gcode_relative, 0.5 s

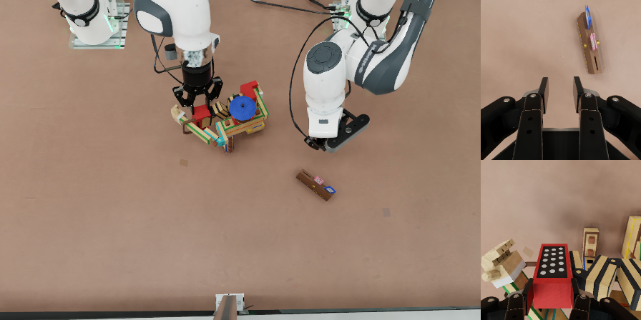R 437 -83 199, 29 -2 -96, -34 93 -13, 45. L 547 286 187, 15 26 -95, 57 -81 -13, 31. Camera 885 16 1050, -32 2 -95, 1 100 2

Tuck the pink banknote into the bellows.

T1 G91 G1 X-0.3 Y-0.3 Z0.0 A0.0 B0.0 C0.0 S3.8
T2 G91 G1 X35.6 Y-5.8 Z-31.3 A-3.0 B-1.7 C6.0 S30.4
